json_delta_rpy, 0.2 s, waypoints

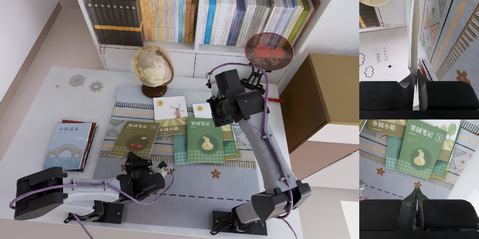R 301 -155 280, 44 18 -88, 37 -93 0, 0. L 217 164 106, 93 13 -33, -33 -7 -94, 4. Camera -100 -35 966, 50 2 -87, 7 -100 2

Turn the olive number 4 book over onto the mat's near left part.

{"right": {"position": {"x": 0.1, "y": 0.0, "z": 0.3}, "rotation": {"roll": 0.0, "pitch": -0.1, "yaw": 0.0}}, "left": {"position": {"x": -3.8, "y": 20.3, "z": -13.8}, "rotation": {"roll": 5.2, "pitch": -2.1, "yaw": 1.9}, "grip": 0.00}}
